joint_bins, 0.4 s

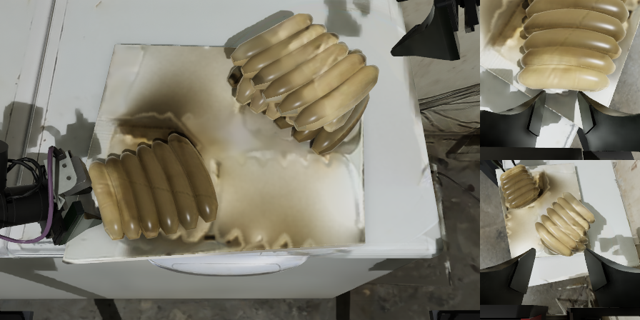R joints 8 106 100 -58 -53 -57, 391 -222 304, 15 83 -54, 98 -18 0, 87. L joints -18 91 10 33 36 31, 213 240 48, 34 -73 -59, -90 -43 2, 57. Camera -3 1 773, 38 -2 -93, 0 -100 2

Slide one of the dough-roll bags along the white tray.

128 128 128 128 128 128 255 120 142 141 151 140 126 171
